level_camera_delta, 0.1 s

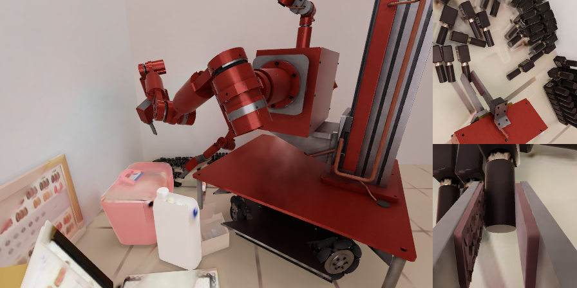R -184 558 1024, -70 70 14, 39 21 90, 15. L -273 272 1009, 4 86 51, 46 -47 76, 94. Camera 611, 0 34 94, 100 0 0

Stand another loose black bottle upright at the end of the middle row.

R507489501502497498485 L500500500
